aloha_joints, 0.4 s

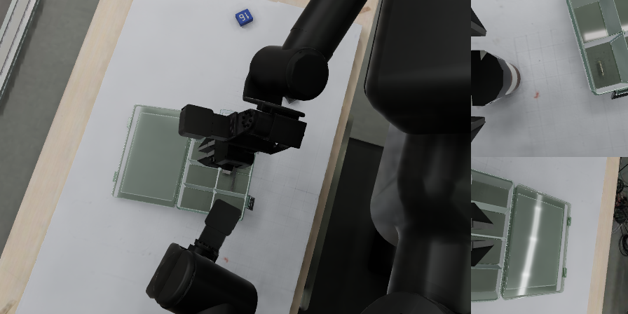R joints -23 -31 75 -110 -79 20 -66, 295 2 103, 50 16 -85, 23 -97 -5, 13. L joints -56 57 -108 -125 2 61 -34, 245 220 74, 0 0 -100, -98 18 0, 84. Camera 176 216 1103, 7 -22 -97, -96 -29 0
[-0.975, 0.991, -1.887, -2.176, 0.035, 1.057, -0.589, 0.78, -0.403, -0.547, 1.315, -1.918, -1.383, 0.344, -1.158, 0.12]

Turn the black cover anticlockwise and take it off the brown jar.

[-0.957, 0.974, -1.887, -2.137, 0.039, 1.038, -0.573, 0.80, -0.466, -0.754, 1.371, -2.042, -1.250, 0.381, -0.837, 0.13]
